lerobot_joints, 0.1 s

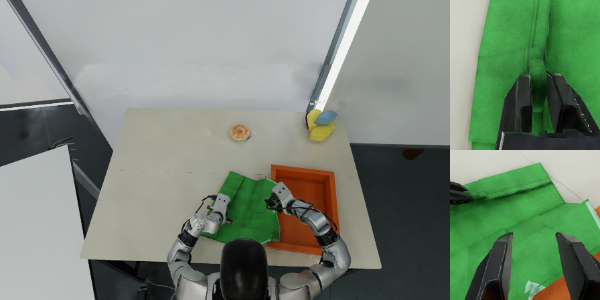R joints -55 -65 16 -17 75 68 11, 338 -109 162, 54 57 -62, 72 -70 -1, 36. L joints -40 28 -18 -14 -90 70 59, 333 68 40, 64 -24 -73, -32 -95 3, 12. Camera -82 47 1122, 55 2 -84, 5 -100 0
{"right_j1.pos": -54.6, "right_j2.pos": -64.7, "right_j3.pos": 16.1, "right_j4.pos": -16.7, "right_j5.pos": 74.7, "right_j6.pos": 67.6, "right_j7.pos": 10.8, "right_grip.pos": 44, "left_j1.pos": -39.6, "left_j2.pos": 28.5, "left_j3.pos": -17.7, "left_j4.pos": -13.8, "left_j5.pos": -89.7, "left_j6.pos": 69.5, "left_j7.pos": 59.1, "left_grip.pos": 14}

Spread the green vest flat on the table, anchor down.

{"right_j1.pos": -54.6, "right_j2.pos": -64.7, "right_j3.pos": 16.1, "right_j4.pos": -16.7, "right_j5.pos": 74.7, "right_j6.pos": 67.6, "right_j7.pos": 10.8, "right_grip.pos": 44, "left_j1.pos": -46.3, "left_j2.pos": 33.5, "left_j3.pos": -10.4, "left_j4.pos": -10.6, "left_j5.pos": -106.4, "left_j6.pos": 72.8, "left_j7.pos": 64.6, "left_grip.pos": 0}
